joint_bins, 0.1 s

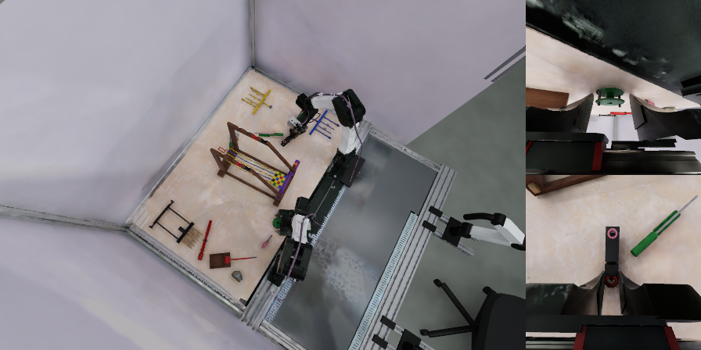R joints -22 109 59 -49 -51 -102, 306 -304 19, 19 77 -61, 97 -24 -1, 25. L joints -75 87 37 -45 -14 73, 120 152 12, 21 14 -97, -53 85 1, 72. Camera 128 300 1298, 15 -24 -96, -84 -54 1

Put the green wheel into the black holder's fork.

128 128 128 128 128 128 0 128 128 128 128 128 128 205
